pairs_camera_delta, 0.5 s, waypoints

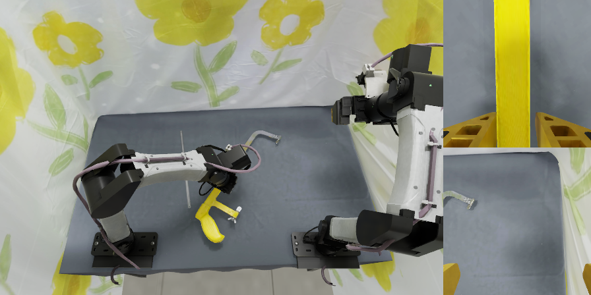R 356 -85 685, 2 4 100, 100 -2 -2, 94. L 8 113 890, 14 25 96, 85 47 -25, 27. Camera 872, -2 -50 -87

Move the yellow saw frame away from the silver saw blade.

R: position x=+0 y=+0 z=+0 | L: position x=+74 y=-9 z=-14 rotation rx=+1.2 ry=+15.8 rz=+21.3 grip=-27
